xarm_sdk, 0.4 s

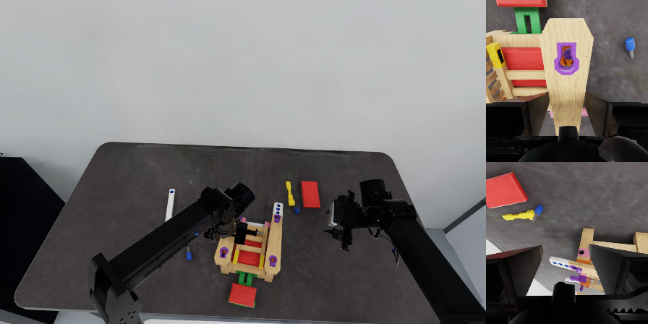R 332 -222 172, 32 41 -85, -94 27 -23, 55. L 274 88 161, 16 -3 -99, 15 99 -1, 41. Camera -55 41 886, 66 1 -75, 4 -100 2
right.set_servo_cartesian([332.1, -221.7, 172.0, -165.2, 28.4, -98.9])
right.set_gripper_position(531)
left.set_servo_cartesian([274.5, 87.9, 161.3, -179.4, 9.2, 171.3])
left.set_gripper_position(400)

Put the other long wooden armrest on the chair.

right.set_servo_cartesian([332.2, -221.8, 171.9, -165.1, 28.3, -99.0])
right.set_gripper_position(538)
left.set_servo_cartesian([274.8, 90.2, 161.1, -180.1, 9.3, 170.7])
left.set_gripper_position(0)
